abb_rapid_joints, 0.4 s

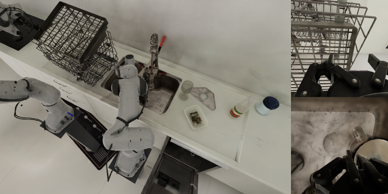R joints 30 81 2 -57 -5 137 124, 629 77 55, 2 -2 -100, 100 -1 2, 14. L joints 3 -37 42 -136 6 130 41, 352 653 638, 49 2 -87, 0 100 2, 89. Camera -160 -481 1370, 45 24 -86, 47 -88 0
T_ROB_R: MoveAbsJ [30.1,80.6,2.2,-56.6,-5.1,137.3,123.9], vmax, fine, tool0;
T_ROB_R: g_MoveTo 14.3;
T_ROB_L: MoveAbsJ [3.3,-37.4,42.5,-136.1,6.2,129.6,40.6], vmax, fine, tool0;
T_ROB_L: g_MoveTo 88.7;

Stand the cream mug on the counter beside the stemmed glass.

T_ROB_R: MoveAbsJ [30.1,77.1,2.6,-61.3,-5.0,138.6,124.0], vmax, fine, tool0;
T_ROB_R: g_MoveTo 0.2;
T_ROB_L: g_MoveTo 88.8;
